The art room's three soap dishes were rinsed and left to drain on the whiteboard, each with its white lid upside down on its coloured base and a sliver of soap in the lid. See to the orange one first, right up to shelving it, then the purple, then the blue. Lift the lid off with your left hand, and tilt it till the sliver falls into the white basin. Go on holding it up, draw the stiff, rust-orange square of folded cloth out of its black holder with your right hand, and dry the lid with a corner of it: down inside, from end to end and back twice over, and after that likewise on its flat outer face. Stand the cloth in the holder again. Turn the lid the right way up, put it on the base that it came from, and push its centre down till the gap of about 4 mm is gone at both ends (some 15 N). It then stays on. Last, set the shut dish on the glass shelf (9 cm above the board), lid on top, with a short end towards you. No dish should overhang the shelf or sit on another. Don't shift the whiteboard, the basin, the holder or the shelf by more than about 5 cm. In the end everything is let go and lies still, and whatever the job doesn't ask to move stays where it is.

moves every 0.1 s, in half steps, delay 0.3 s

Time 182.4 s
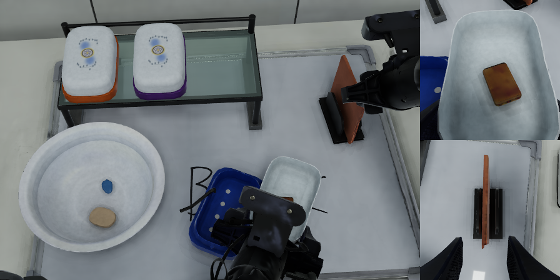C559 R556645356491587549599501516035 L521666316529565570592500461077

L502520500
L502520500
L500526500
L498530498
L498532500
L500532500
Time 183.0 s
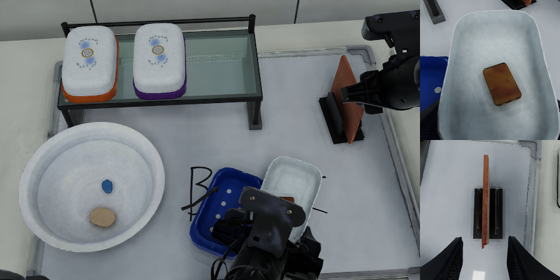C559 R556645356491587549599501516035 L522667316530565570592500461077

L500528500
L498526500
L498526500
L498522500
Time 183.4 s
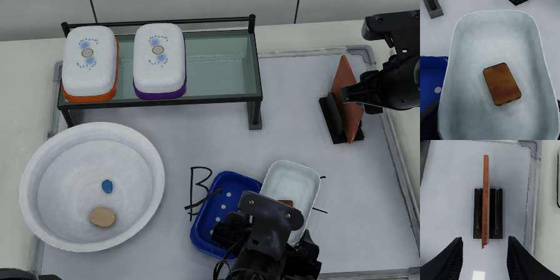C559 R556645356491587549599501516035 L522670316530565570592500461077

L498518500
L498514500
L498514500
L498514500
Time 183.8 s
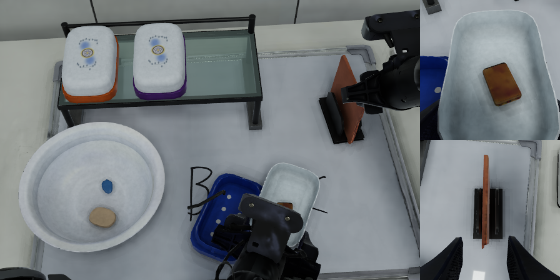C559 R556645356491587549599501516035 L522671316530565570592500460077

L498510500
L498506500
hold
hold
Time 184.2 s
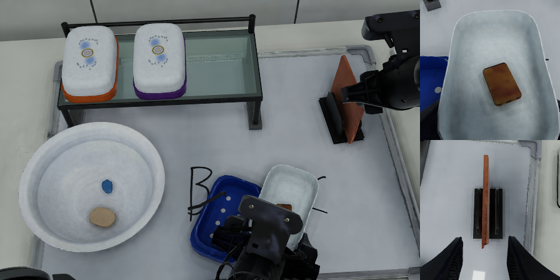C559 R556645356491587549599501516035 L521673316529566570592500461077

hold
hold
hold
L498500500500500500508
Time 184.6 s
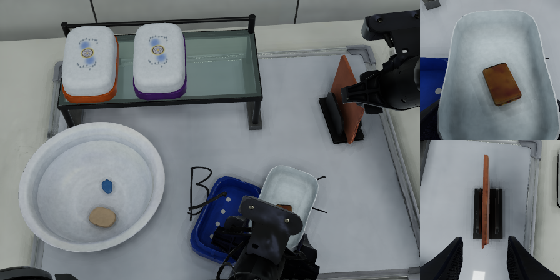C559 R556645356491587549599501516035 L522673316530565570592500460077

hold
hold
hold
hold
hold
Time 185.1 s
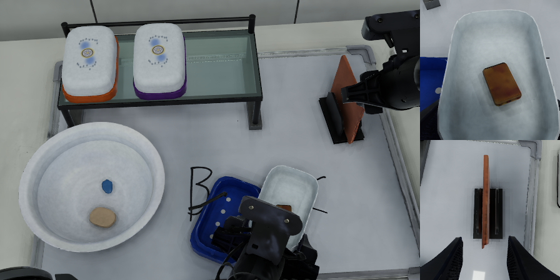C559 R556645356491587549599501516035 L521673316530565570592501460078

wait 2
L500496500
L500486500
L500474500
L500460500
L502450500
L504462500
L506474500
L508482500
L510484502
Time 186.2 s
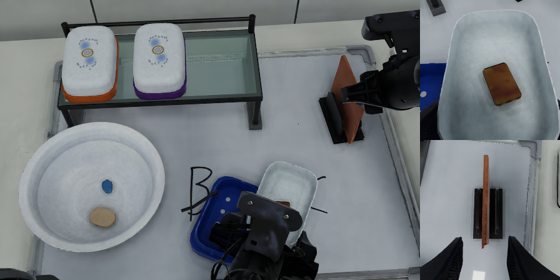C559 R556645356491587549599501516035 L520668316529566569592502460078

L510486502
L510484501
L508486500
L506492500
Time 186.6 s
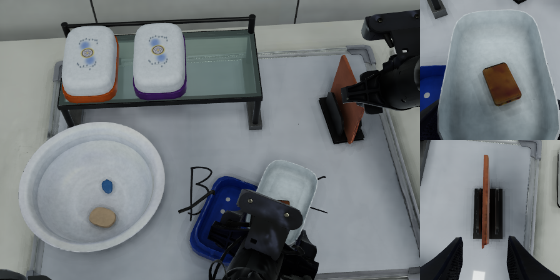C559 R556645356491587549599501516035 L520668316529566569592502461078

L504496500
hold
hold
hold
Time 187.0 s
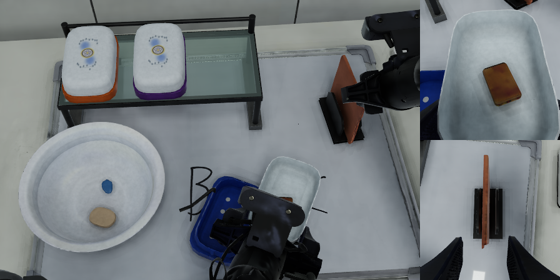C559 R556645356491587549599501516035 L521666316529565570592500461078

L494492500502504500490
L486482501502510502490
L449472509507518510490
L419466516515522521490
L387466522522524531490
L373468526526522537490
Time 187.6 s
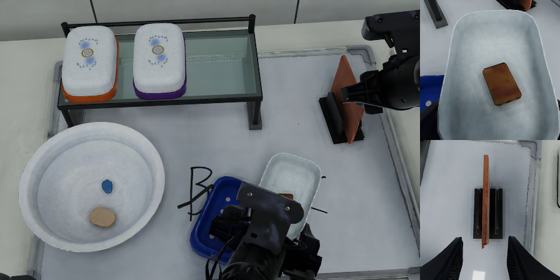C559 R556645356491587549599501516035 L519662317532564570591501458078

L362470527528522541490
L360470527530522544490
L360470527532520544490
L361472525532518546490
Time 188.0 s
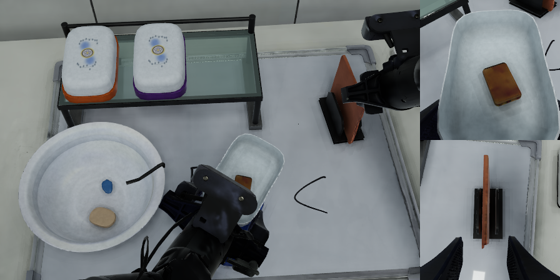C559 R556645356491587549599501516035 L499655322529560575584522450078

L359478525530516548490
L357478525532514550490
L355482523531512554490
L357484521529512556490
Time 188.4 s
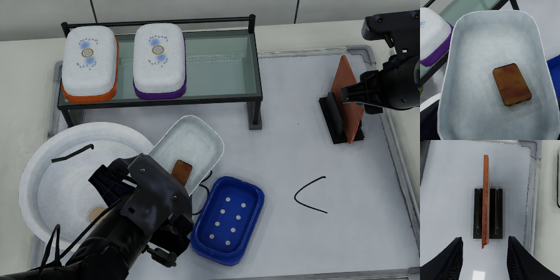C559 R556645356491587549599501516035 L476649327524553582570549448078

R500504502 L367482519529512558490
R498508504 L377480518529512560490
R497522514 L417472516531520560490
R495538524 L449464515533528562490
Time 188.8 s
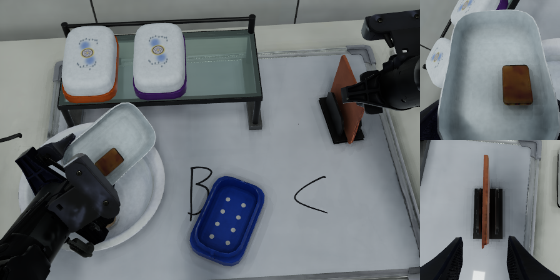C559 R556645356491587549599501516035 L451646331514545588549575455078

R494554532 L481460513535536562490
R494560538 L499458510535540564490
R494558538 L510462504535542564490
R494554538 L516466499533542564490
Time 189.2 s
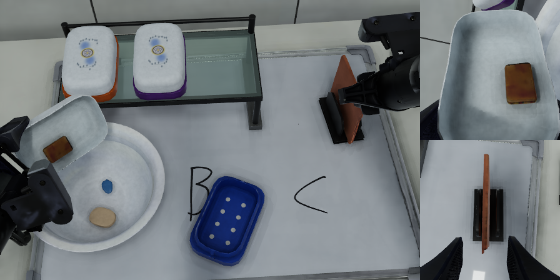C559 R555649358491587549599501516035 L439640335513533594515593466078

R497540530 L520470493533542562490
R499528522 L523474489533542562490
R499514514 L525478483533544560490
R501508510 L527482477531546560490
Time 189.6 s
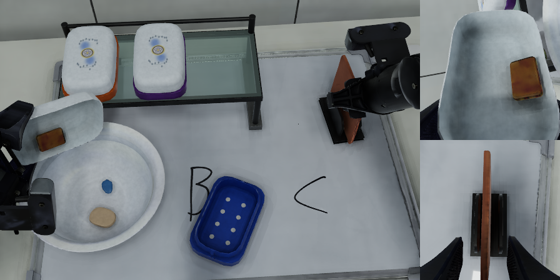C559 R554658363491587548599501517035 L440634336525522594474595484078

R502506506 L529490471529546560490
R502506506 L530496465529546558490
R502506506 L526502469524538545490
R502506506 L519504473518530533490
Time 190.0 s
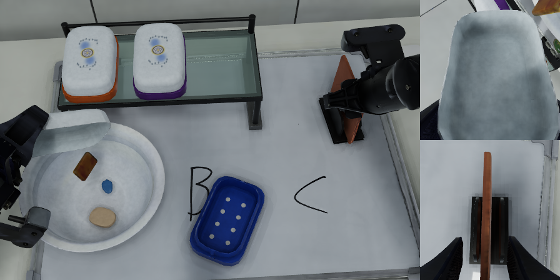C559 R554659364491587549599501517035 L443631333541518590443581510078

R502506504500502500491 L513502483509518516490
R502502502500502500491 L508500490504510506490
R502500502502502500482 L504500496
R502500502502500500482
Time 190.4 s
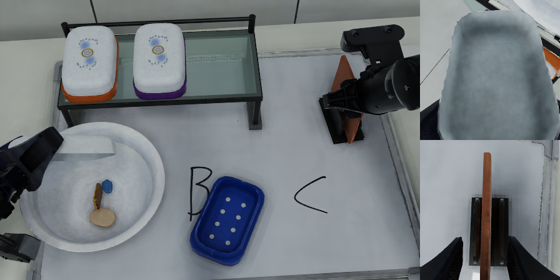C559 R554660364491587549599501516032 L445631329552519583430565529078

R500500500500500500485 L504498498
R502502498498500500489 L504500498
R502502496498500500494
R502502496498500500495
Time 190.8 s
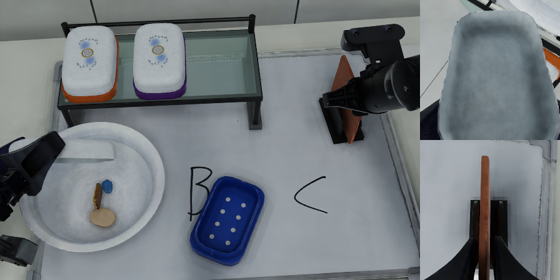C559 R554659365491586550599501516006 L446631329553519583429564531078

R500502496498500500495
hold
hold
hold
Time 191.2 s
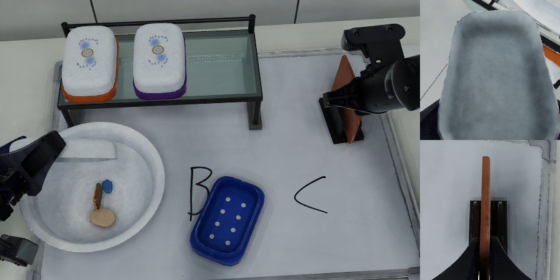C559 R554659365491586550599501516006 L446631329554518583430564532077

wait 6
R500490498
R500476498
R500448500
R498422504
R496400506506500502495 L500500500
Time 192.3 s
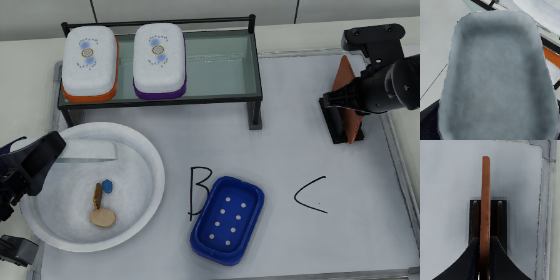C559 R554659364492587548599500516006 L446631329554518582430564531077

R492394504508500502495 L502500500498500498490
R471404479506498500495 L516502505489498487490
R448414457 L528504509479498477490
R421428430504496500495 L541506516466494462490
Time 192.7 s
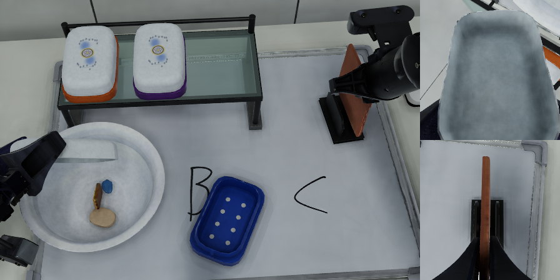C559 R555647364493588547599500515006 L446631329554518582430565531077

R410434415506496500495 L549506524456490454490
R407440405508496500495 L555504527453488448490
R407448399508496502495 L557504527451486447490
R409450397510494504495 L559504525449486447490
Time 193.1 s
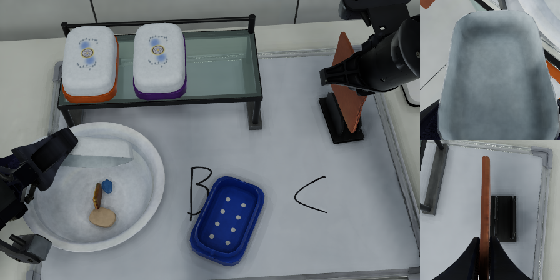C559 R544635354491588547598500518006 L453632330557521580443580519077

R411450399510494506495 L561504523449484447490
R415450402512492509495 L561504519448484449490
R419452404514492509495 L561504517450484451490
R426456414513492511495 L557504515454484456490
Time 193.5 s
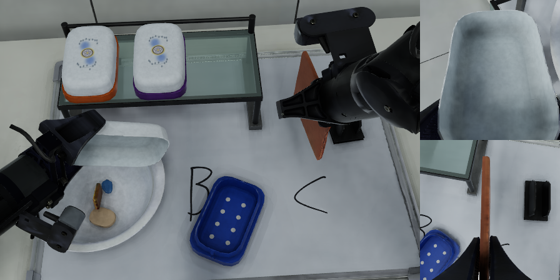C559 R528627336488586549597500523006 L463633333559526577469595492077

R432458422513492511495 L554504511456486460490
R443462437513492511495 L546502508464486468490
R451466447513492511495 L542502506467488472490
R458468460513494511495 L534500506475490479490
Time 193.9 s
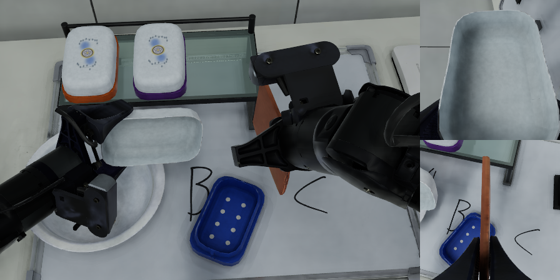C559 R515620320482583553596503528006 L473635334560531574494594465077

R464472466511494511495 L530500503479492481490
R471476479509496510495 L524498503483494485490
R475480487510498508495 L522498503485494487490
R486492507508500506495 L516496503488496491490
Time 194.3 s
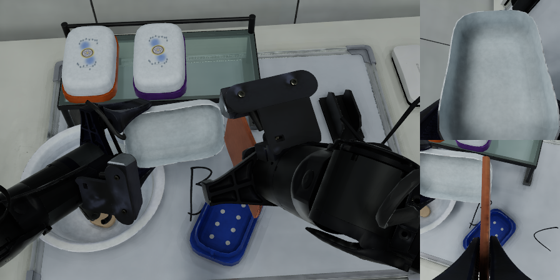C559 R508617312477580556594505532006 L479636335561534572508587451077

R493502526508500504495 L510496502492496494490
R498514540508502502495 L506496502
R499524550506502500495 L504496502
R498524544 L504496504
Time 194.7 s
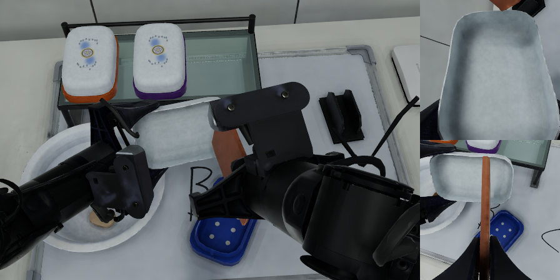C559 R506616311475578557594507532006 L482636335561536570514583446077

R496518536 L502496502
R491510522506496500495 L502496502
R489504511504496502495
R490502505 L502496502
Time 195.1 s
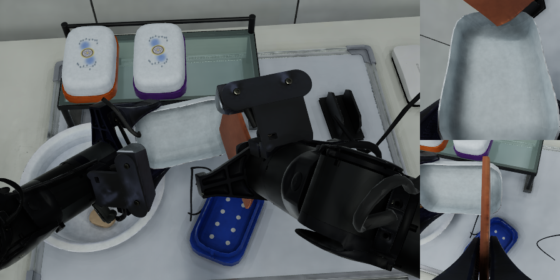C559 R508619318477578559595506529006 L482636335561536571515582445077

R490500505
R490500505
R490500505504496502495
R492500504
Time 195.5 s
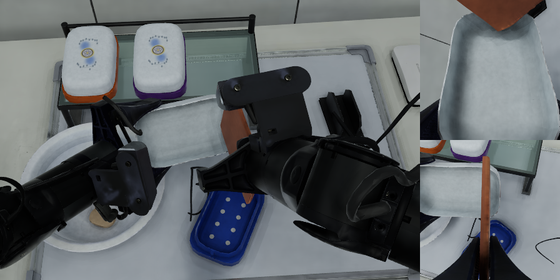C559 R508620319477577559595505529006 L482635335561536571515582445077

R496500502
hold
hold
hold
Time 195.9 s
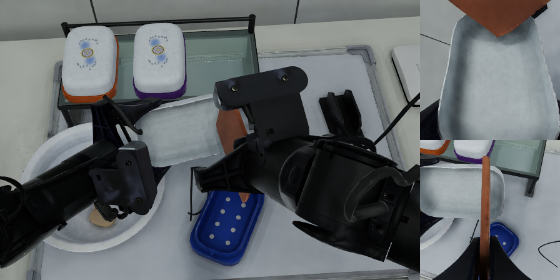C559 R507620319476577560595506531006 L482635335561536571515582445077

hold
R498502506
R499504510
R499504514
R499502516
R499502516
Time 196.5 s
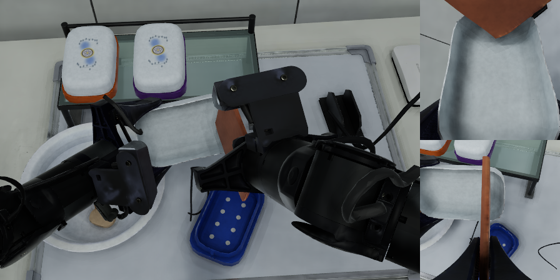C559 R506621320476576560595506531006 L482635335561536571515582445077

R499502514
R498498508
R498498506
R498498504
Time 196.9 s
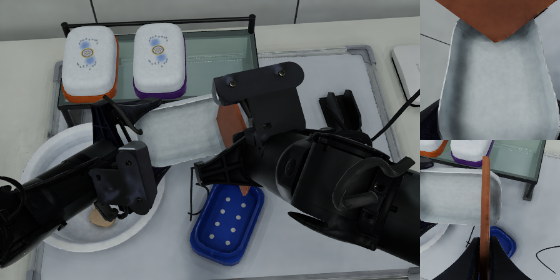C559 R507622322476576560595505531006 L482636335561536571515582445077

R498498504
R498496504
R498496502
R498496502
R498498502
hold
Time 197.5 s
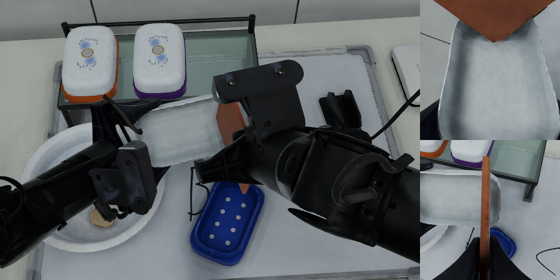C559 R507622323476576560595505531006 L482636335560536571515582445077

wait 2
R494496498
R488496493500496500495
R471496489500492504495
R455498482500490506495
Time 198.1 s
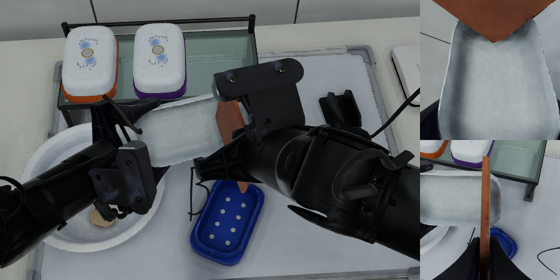C559 R506621323476576560595506531006 L482636335560536571515582445077

R439500479498486508495
R429500476498484510495
R429502476495486512495
R431502479498486510495
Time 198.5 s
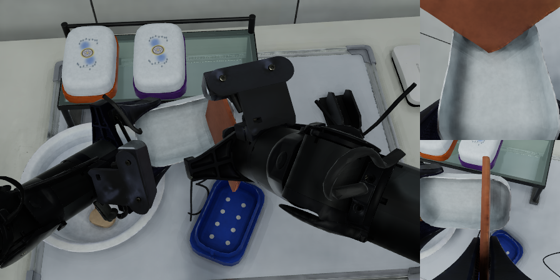C559 R501621322472576559594508534006 L482635335561536571516582445077

R447502481498488508495
R459504486498490506495
R482504491498494502495
R500504494500498500495
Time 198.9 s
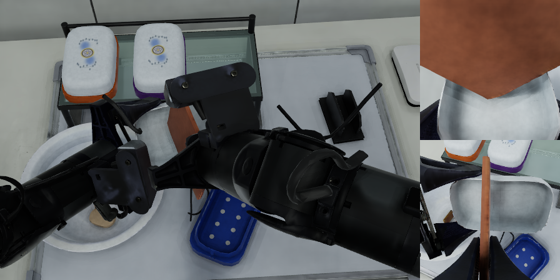C559 R491621320464575556591513540006 L482636335561536571516582445077

R522504499500504496495
R540506504500508494495
R562506511501512490495
R579508518503516486495
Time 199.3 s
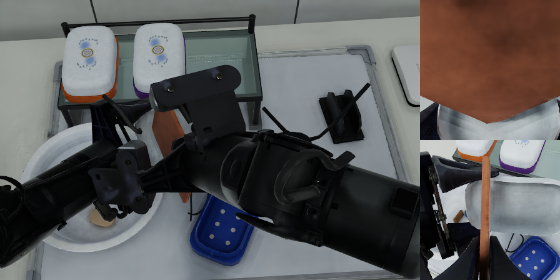C559 R489621319462575555590514542006 L482636335561536571516582445077

R583510520503518486495
R581510520503518486495 L496500500
R565510515501514488495
R554508511501512488495
